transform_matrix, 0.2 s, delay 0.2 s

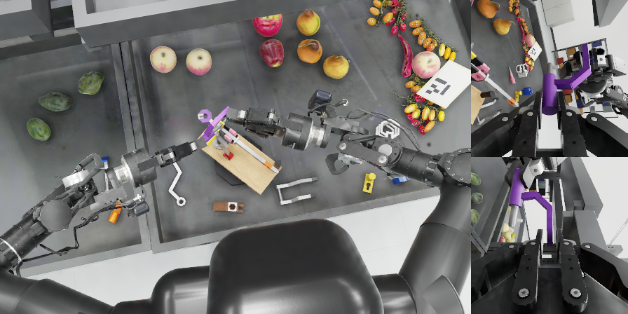R 393 9 437, 34 94 2, -2 -1 100, 19. L 348 88 394, 35 -90 -25, -18 -33 93, 19. Camera 95 30 1314, 23 -2 -97, -9 -100 0
right matrix: -0.942 -0.022 0.336 0.393 0.336 -0.012 0.942 0.009 -0.016 1.000 0.019 0.437; gripper: 0.019
left matrix: 0.918 -0.182 0.351 0.348 0.279 -0.331 -0.901 0.088 0.280 0.926 -0.253 0.394; gripper: 0.019

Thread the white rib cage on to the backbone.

right matrix: -0.941 -0.021 0.337 0.390 0.337 -0.011 0.941 0.000 -0.016 1.000 0.017 0.437
left matrix: 0.918 -0.182 0.352 0.349 0.281 -0.330 -0.901 0.088 0.280 0.926 -0.252 0.395; gripper: 0.000
